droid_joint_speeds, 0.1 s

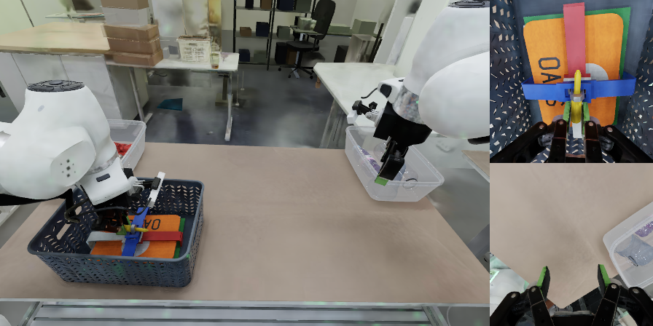R joints 22 -41 -4 -150 -12 116 -34, 357 -329 203, 15 -9 -98, 85 -50 17, 70. L joints -6 -45 -21 -168 -18 127 84, 278 284 72, 0 0 -100, -100 4 0, 14. Camera -82 23 555, 79 -4 -61, -1 -100 5

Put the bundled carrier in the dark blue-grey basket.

[0.00, 0.00, 0.00, 0.00, 0.00, 0.00, 0.00, 0.17, -0.03, 0.03, -0.05, 0.04, -0.02, 0.01, -0.06, 1.00]
